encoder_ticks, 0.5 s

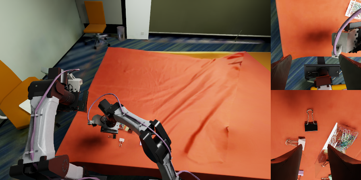R joints 50 119 101 -57 -11 -43, 274 113 86, 2 32 -95, 100 8 5, 46. L joints 12 85 110 -88 6 10, 270 276 299, 46 -1 -89, 0 -100 1, 87. Camera -80 -40 823, 70 4 -72, 6 -100 1
2617,3398,3200,1397,1919,1553,46,2185,3015,3294,1049,2113,2165,87

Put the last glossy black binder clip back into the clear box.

2622,3427,3190,1410,1919,1552,47,2185,3015,3294,1049,2113,2165,87
